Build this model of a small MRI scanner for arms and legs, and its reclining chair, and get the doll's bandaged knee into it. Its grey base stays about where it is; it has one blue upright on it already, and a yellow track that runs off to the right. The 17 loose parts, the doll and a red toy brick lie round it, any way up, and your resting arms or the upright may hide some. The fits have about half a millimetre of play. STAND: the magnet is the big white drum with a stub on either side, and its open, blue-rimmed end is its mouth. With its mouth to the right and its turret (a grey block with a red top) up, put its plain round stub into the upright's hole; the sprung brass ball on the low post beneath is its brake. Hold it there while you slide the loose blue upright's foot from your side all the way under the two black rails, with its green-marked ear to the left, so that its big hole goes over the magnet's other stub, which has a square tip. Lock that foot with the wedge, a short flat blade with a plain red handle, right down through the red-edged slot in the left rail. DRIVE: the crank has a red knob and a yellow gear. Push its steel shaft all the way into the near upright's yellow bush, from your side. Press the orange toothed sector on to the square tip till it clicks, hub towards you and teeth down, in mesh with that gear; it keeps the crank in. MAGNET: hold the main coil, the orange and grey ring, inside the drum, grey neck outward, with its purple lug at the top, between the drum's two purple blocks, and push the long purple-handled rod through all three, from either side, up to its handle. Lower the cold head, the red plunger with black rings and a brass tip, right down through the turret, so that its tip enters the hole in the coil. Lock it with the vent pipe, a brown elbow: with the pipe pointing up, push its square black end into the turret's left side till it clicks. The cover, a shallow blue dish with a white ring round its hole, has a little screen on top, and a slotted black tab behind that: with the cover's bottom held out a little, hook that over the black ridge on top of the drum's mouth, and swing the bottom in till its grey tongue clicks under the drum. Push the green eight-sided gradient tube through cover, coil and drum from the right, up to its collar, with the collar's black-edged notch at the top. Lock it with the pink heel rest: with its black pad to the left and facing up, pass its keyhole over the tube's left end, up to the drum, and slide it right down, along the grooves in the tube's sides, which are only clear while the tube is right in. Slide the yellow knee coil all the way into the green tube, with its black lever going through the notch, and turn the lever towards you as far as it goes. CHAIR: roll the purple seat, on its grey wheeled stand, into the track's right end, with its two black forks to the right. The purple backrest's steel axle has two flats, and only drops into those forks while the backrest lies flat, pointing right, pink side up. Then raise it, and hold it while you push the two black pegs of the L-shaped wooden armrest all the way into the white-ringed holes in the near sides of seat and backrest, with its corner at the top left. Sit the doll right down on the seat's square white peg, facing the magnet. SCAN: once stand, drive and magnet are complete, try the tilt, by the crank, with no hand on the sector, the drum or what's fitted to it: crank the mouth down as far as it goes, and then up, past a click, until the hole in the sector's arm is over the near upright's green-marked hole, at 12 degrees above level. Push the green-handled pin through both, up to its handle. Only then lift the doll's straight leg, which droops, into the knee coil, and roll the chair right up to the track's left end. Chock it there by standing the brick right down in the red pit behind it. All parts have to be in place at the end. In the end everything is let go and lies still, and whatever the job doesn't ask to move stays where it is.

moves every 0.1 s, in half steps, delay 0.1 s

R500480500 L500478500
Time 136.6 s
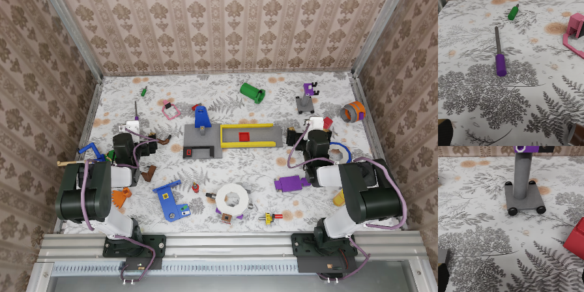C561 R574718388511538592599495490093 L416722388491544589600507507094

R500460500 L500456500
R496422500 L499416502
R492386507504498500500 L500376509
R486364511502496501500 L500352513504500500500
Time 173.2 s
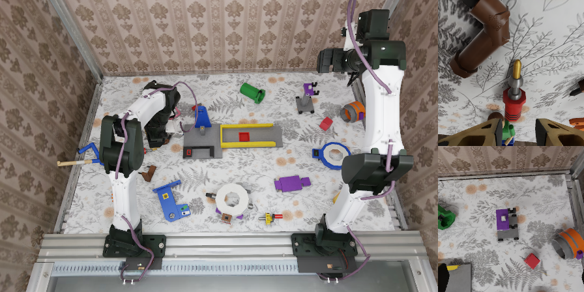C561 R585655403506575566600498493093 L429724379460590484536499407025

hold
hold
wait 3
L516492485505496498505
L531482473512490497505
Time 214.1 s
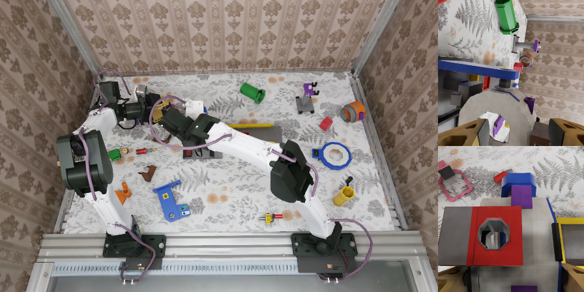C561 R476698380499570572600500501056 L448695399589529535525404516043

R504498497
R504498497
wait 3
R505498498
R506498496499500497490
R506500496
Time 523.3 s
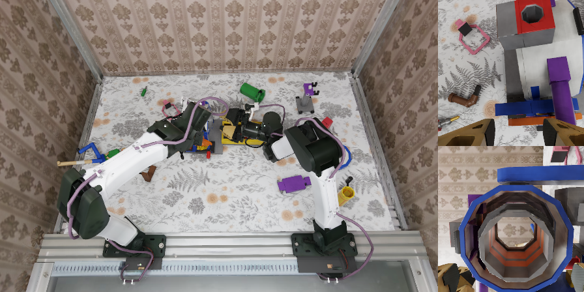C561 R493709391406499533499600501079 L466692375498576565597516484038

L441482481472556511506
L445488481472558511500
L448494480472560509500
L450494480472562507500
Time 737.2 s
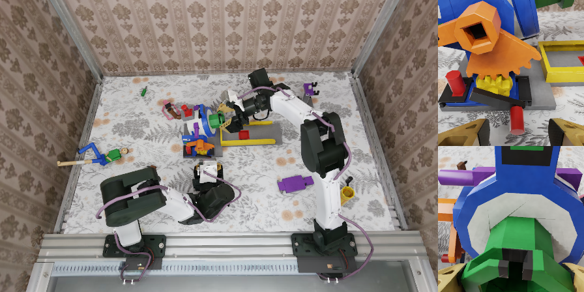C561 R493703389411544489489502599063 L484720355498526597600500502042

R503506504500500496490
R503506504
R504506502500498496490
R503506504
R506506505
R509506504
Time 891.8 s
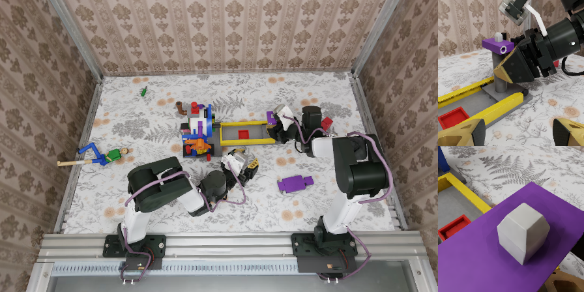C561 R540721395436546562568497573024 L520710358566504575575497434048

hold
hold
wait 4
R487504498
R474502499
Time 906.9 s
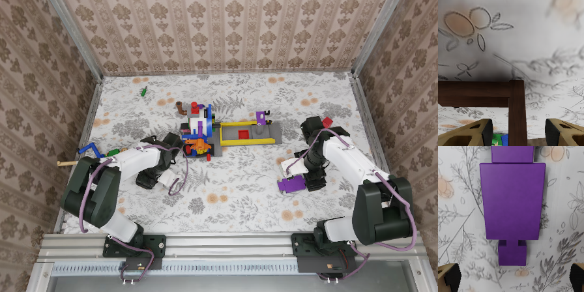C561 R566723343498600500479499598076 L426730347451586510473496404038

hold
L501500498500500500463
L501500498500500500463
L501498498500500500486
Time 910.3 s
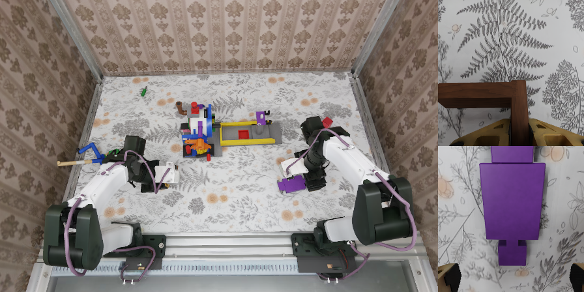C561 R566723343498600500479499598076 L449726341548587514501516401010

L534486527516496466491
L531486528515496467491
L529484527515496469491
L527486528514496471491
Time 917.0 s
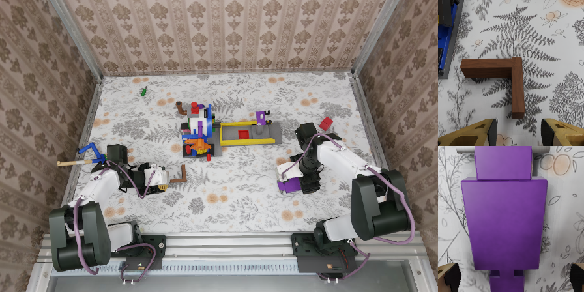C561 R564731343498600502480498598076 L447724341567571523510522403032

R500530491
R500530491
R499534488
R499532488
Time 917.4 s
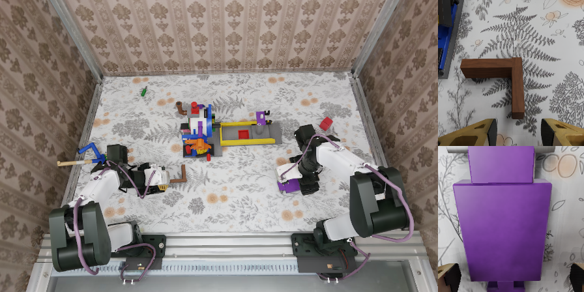C561 R564734343498600502480498598076 L447724341567571523510522403032

R499526488
R499520488
R500516487
R501516485
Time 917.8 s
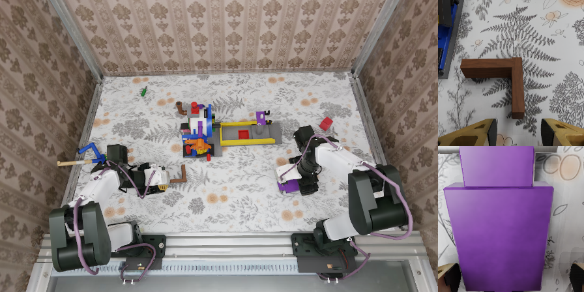C561 R564735344498600502480497598076 L447724341567571523510522403032

R501516485
R501516485
R502514487
R501508494
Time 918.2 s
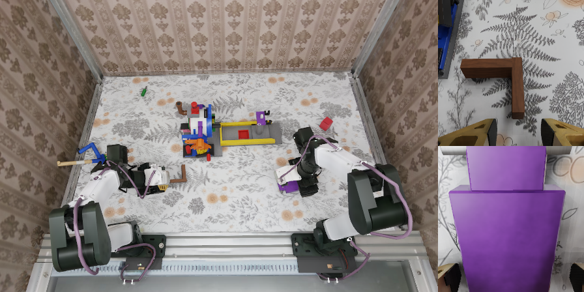C561 R564737343498600501480499598076 L447724341567571523510522403032

hold
hold
hold
hold
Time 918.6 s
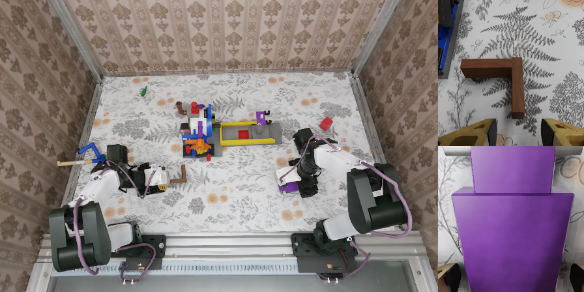C561 R564737342498600501479499598076 L447724341567571523510522403032

R501500498500498500460
R501500498500498500460
R500500500500498500460
R500500500500498500460
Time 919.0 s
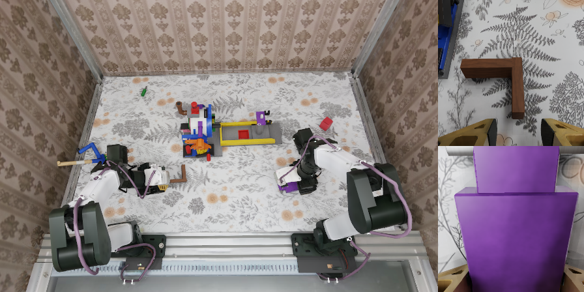C561 R564737342498600500479499598052 L447724341567571523510522403032

R500500500500498500460
R500500500500498500460
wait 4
R500476500 L512476499497496496500
R501450498 L522452500494490490500
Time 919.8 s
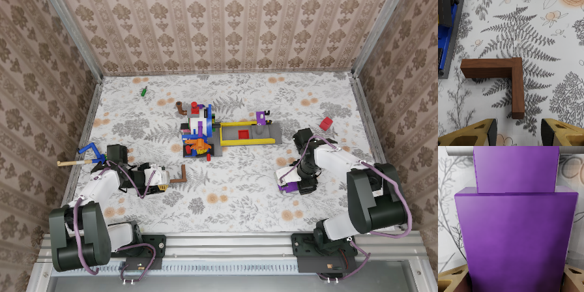C561 R564737342498600500479499598052 L447724341567571523510523403032

R487440500504494500490 L535428501488484483505
R472430509513490500490 L545420495478480476505
R465438512515488501490 L544434486471480473500
R451436514522484500490 L548434483463478467500
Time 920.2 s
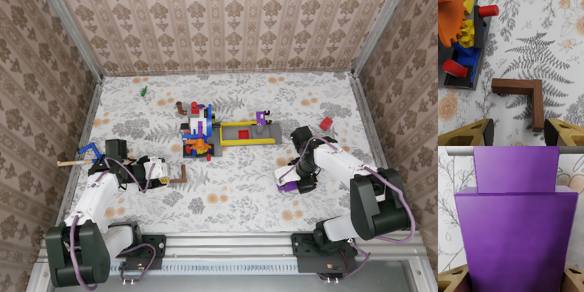C561 R561733342498600502474497596052 L450713344568567530518525405036

R438428519529482499490 L554428484458476462500
R420416524537476497490 L561424487456478457505
R415410530542478500490 L564426491457478455505
R422412534542480500490 L560438491454480456500
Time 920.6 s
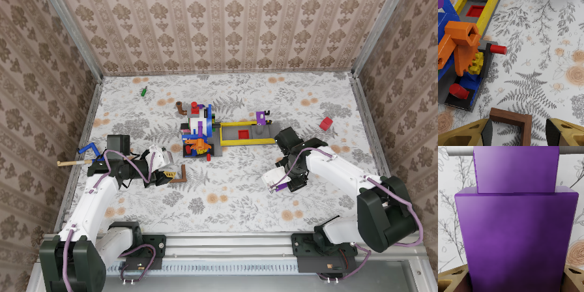C561 R550725342498599513457487589052 L457702344575559529531507405040

R429416533539484501490 L556442498458482458500
R447426532534490503490 L547448504470486466500
R443424535536490504490 L546448506472490467500
R436420536538486505490 L548446507472492467500
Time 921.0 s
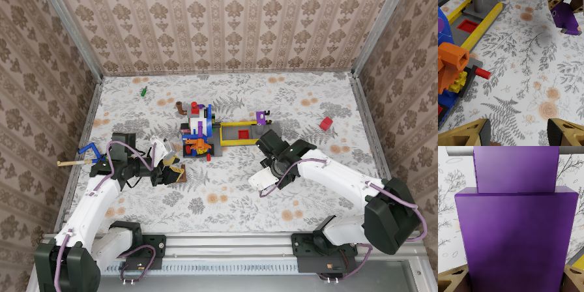C561 R539718344497596526443476579052 L464696343582552526539483410041

R439424535537488506490 L543450507477496469500
R434422537536486508490 L546454506474498470500
R431422538539484507490 L549458508473498469500
R433424539536486508490 L545464508475500473500
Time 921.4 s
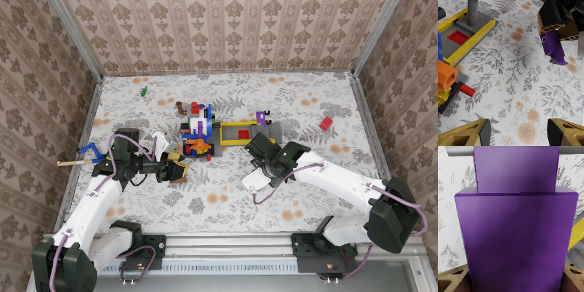C561 R530711345494593537434469569052 L469691343587544523540466415041

R425422542538482509490 L546470511472502471500
R422418543540480508490 L547476509469502472500
R427424541538482509490 L543480507472504476500
R429422542538484509490 L540488504473506478500
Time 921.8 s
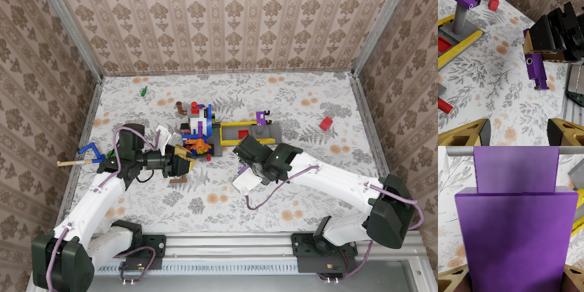C561 R521705346489588547426461555052 L475687344591536519536450421041

R436424541535486510490 L537498502475506479500
R437426539532488511490 L535504501475506482500
R442428534530490512490 L532508498478506485500
R454436531525494512490 L523510498484506488500
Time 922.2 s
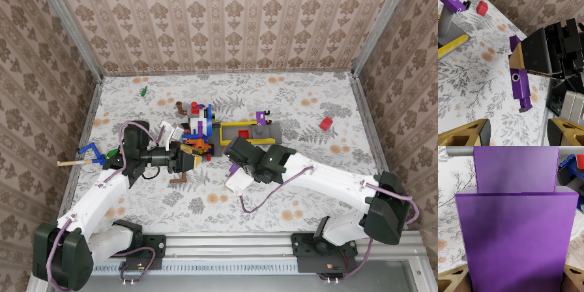C561 R513701348485583554421457543052 L479685345595529514530439427041

R459438531523496513490 L521514497486506491500
R461440530523496513490 L520518496486506491500
R459440529522496515490 L519520493487508494500
R460440528522496515490 L519522493487508494500
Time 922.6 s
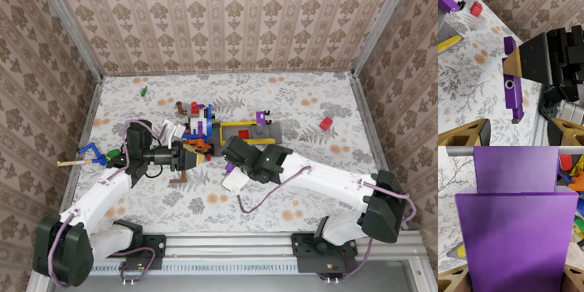C561 R510699349483580557418456537052 L481685346596526512527433431041

R460440528522498515490 L519520493487506494500
R460438528522498515490 L519522493487506494500
R461440526521498517490 L517522492489506495500
R467444527519500516490 L514520493493506497500
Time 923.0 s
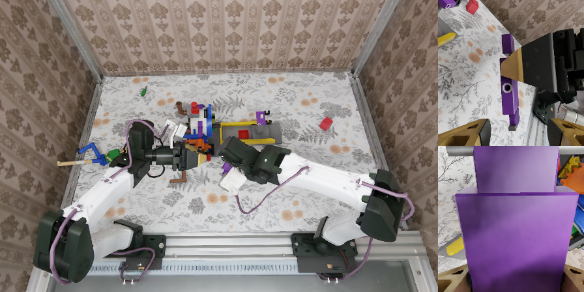C561 R508697350481579559417456533052 L482686346597524510525430433041

R473446525516502517490 L512518493495506497500
R475448524515504516490 L511518492496506498500
R475448524515504516490 L509520491496506500500
R475448524515504516490 L509520491496506500500
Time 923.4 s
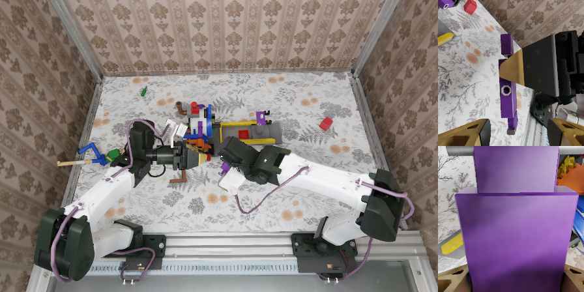C561 R507696350480578560416455531052 L483686346597523509523429434041

R480456519513504515490 L507518494
R488474512508502511490 L504510497
R496488505505502504490
R497494501
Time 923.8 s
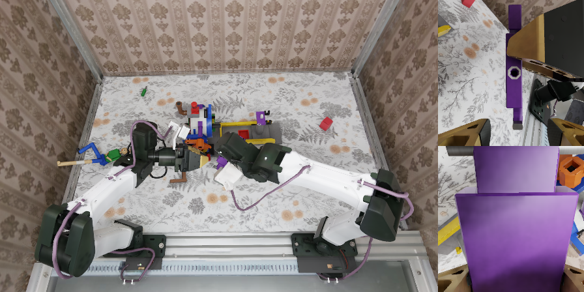C561 R504691353476573565420448529052 L484688345597523507522427435041

hold
hold
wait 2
L507504499500498500500
L515506501503498499500
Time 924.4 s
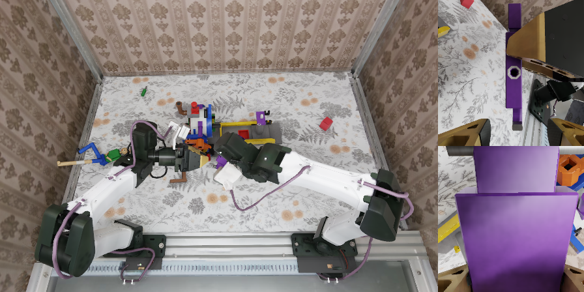C561 R504690353476572565420448529052 L484688345597523506521427435041

L521506503505496498500
L523504513507492499500
L526504519507490499500
L531504524506490501500
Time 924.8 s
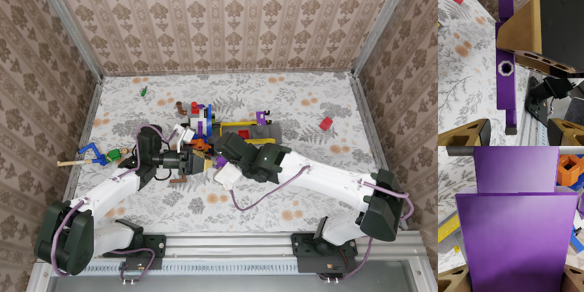C561 R504690353476572565420448529052 L488689343598521504518427434041

L522504524504488500500
L522502524504488500500
L519500525504488500500
L520500523504488502500
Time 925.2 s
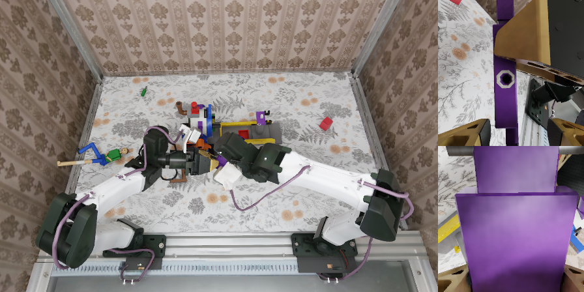C561 R504690353476572565420448529052 L492691343598521504518427434041

L516500523504488502500
L513496524506488501500
L515496525506488501500
L517496524506490501500
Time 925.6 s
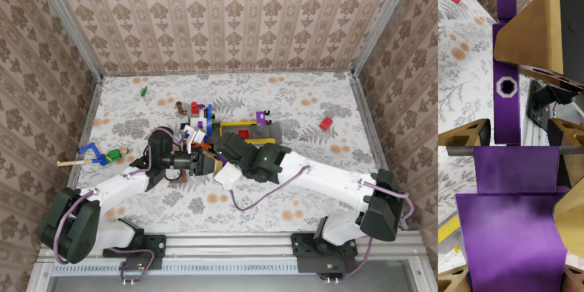C561 R504690353476572565420447529052 L495692343598522504519427434041

L517496524504490500500
L512492526507490499500
L508486526507488499500
L504484524507490499500
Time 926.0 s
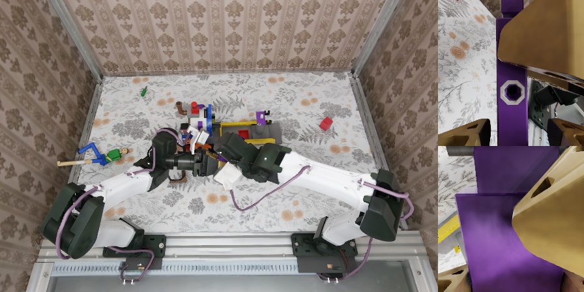C561 R504690353476572565420447529052 L497693343597522504519427435041

L502484523507490499500
L502486523507490499500
L502484523507490499500
L502486519507492499500
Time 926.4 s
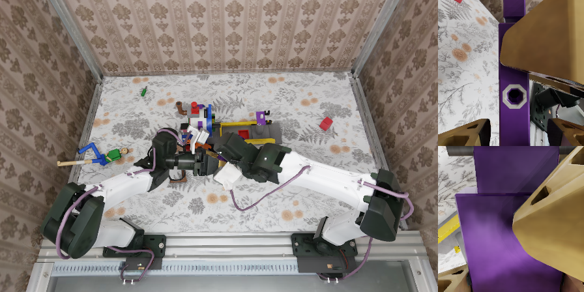C561 R504690353476572565420447529052 L497693344597522506520427434041

L502486514505494498500
L502486510
L502490505
L501492503
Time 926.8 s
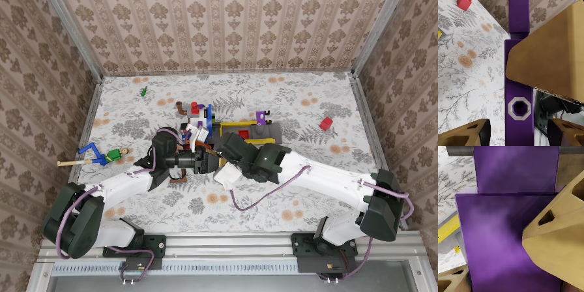C561 R504690353476572565420447529052 L497692346597522509522429434041

hold
hold
hold
hold
L501500498500502500460
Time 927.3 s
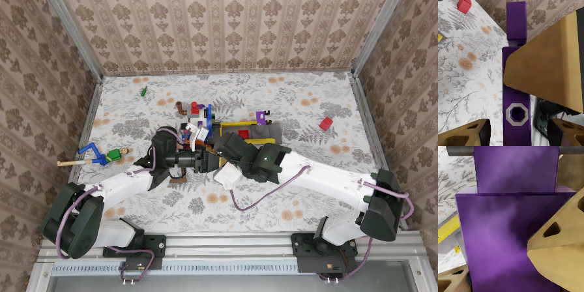C561 R504690353476572565420447529052 L497692347597522510522429433041

L501500498500502500460
L501500498500502500483
L502498496500502500486
L502498496500502500486
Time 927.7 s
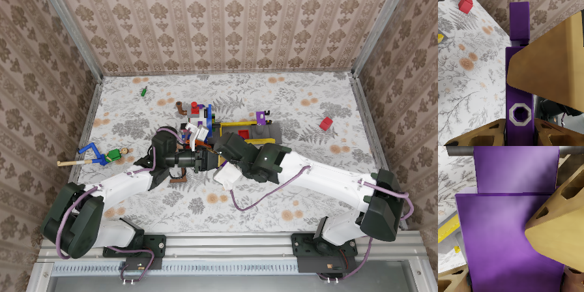C561 R504690353476572565420447529052 L497692347597522510523429434016

L502498496500502500486
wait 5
R500500500498500499514
R500500500498500499511
R500502500500500500509
R503508499 L496502500
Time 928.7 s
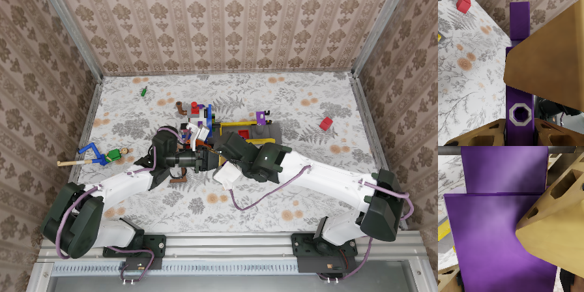C561 R503689353476572566421447529063 L498691346597522509522429433016

R504510497 L496504500
R504510497 L496504500
R508494484 L496504500
R514478471 L496504500
R519462456 L496504500
R526444450 L498504499
R526452468 L498504499
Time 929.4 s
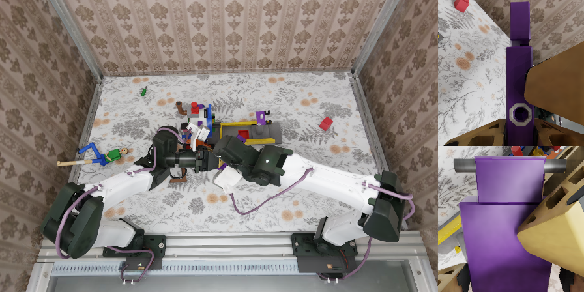C561 R503687349475572564420447528063 L498691346597522508521429433016

R526472483 L498504499
R524492496498504495500 L497504501
R517498497498504495500 L498504499
R514496498
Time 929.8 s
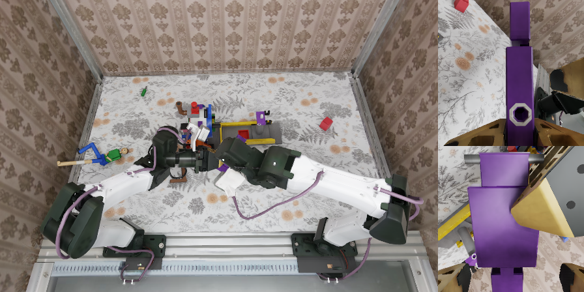C561 R505683346474572565421446528063 L498691346597522508521429433016

R512494499 L498504499
R509492500
R506492501
R504494502
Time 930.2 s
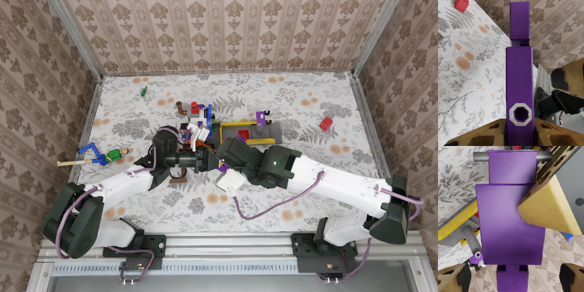C561 R506683345476573564420447529063 L498691346597522508521429433016

R504496502
hold
hold
hold
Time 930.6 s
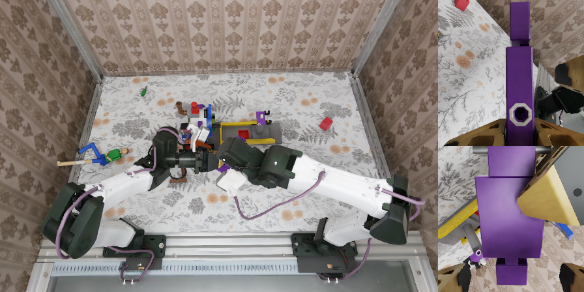C561 R506682345476573565420447529063 L498692346597522508522429433016

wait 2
R503496504497506505500
R507490508496512514500
R511484510491520524500
R515482511486526533500
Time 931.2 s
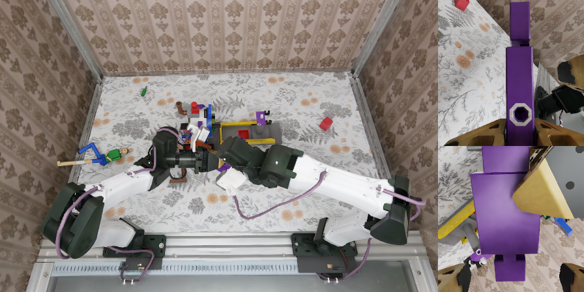C561 R507681346476572565423445532063 L498692346597522508522429433016

R511480510481530540495 L505492509510500502490
R508484506478530543495 L508486515519500507490
R505488504477530544495 L514480522528500511490
R505490503476530546500 L519470531534500512490
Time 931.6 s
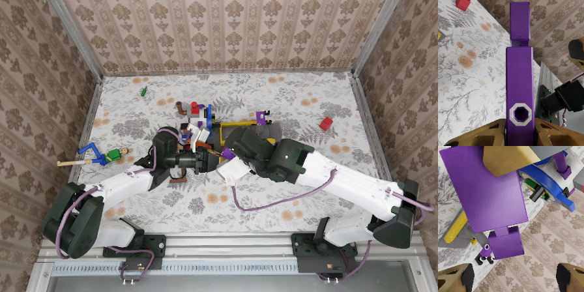C561 R510676349474571566443434548057 L498692346597524509524433430016

R505490503475530548500 L516454541542496509490
R504490502475530548500 L513448544544492505490
R503490504475530548500 L508440548547488503490
R500490504475528548500 L506424552552486498490
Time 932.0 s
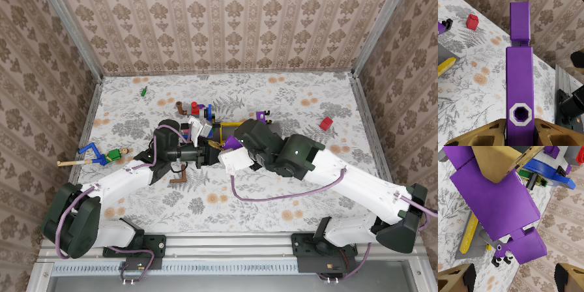C561 R513674351471570565464429561056 L499687351596525515527447420016

R500490504476528551494 L504406553558484494490
R497488505478528551494 L500392555562484492490
R496488505477528553495 L496380556566482487490
R494492508477528553500 L494370555569480486490
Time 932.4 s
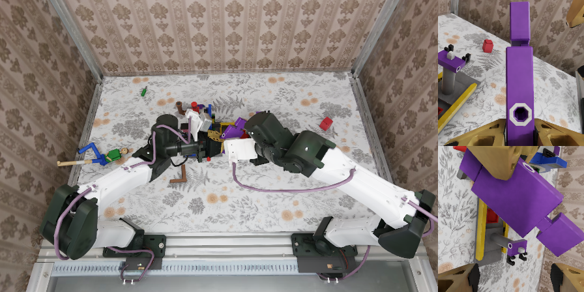C561 R517672352468570564490430571050 L499680357594521526532465412016

R493496510477528553500 L489364552569478486490
R490498511478528551500 L482358551567476485490
R486504507483518541500 L485380541553480485490
R486508507483516541500 L480382537553478485490
